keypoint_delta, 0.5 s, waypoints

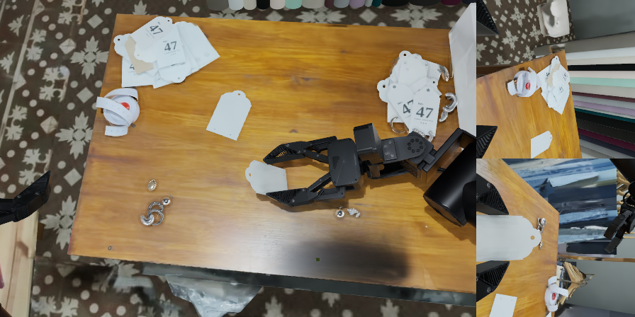R -2 818 226, -96 29 -6, -6 0 100, 59. L -394 712 237, 38 56 74, 90 -3 -44, 103. Camera 879, -7 95 31, 100 7 0

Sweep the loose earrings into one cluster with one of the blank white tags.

R419500496503501505500501477
